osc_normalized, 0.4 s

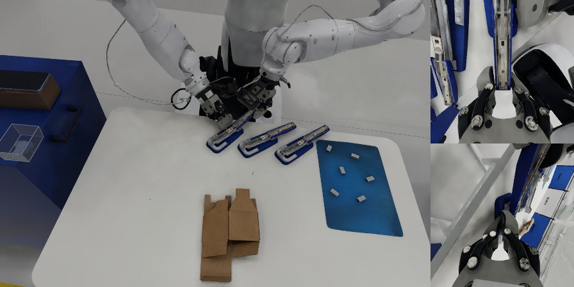R 331 -76 18, 49 62 -61, 38 48 79, 0. L 272 16 26, 24 -23 -94, -69 -72 -1, 26. Camera 926 -90 729, -59 -2 -81, -7 100 3

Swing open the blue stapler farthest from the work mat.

[0.001, 0.000, 0.000, 0.000, 0.000, 0.000, 1.00, 0.001, -0.003, -0.066, -0.007, -0.001, -0.002, 0.68]
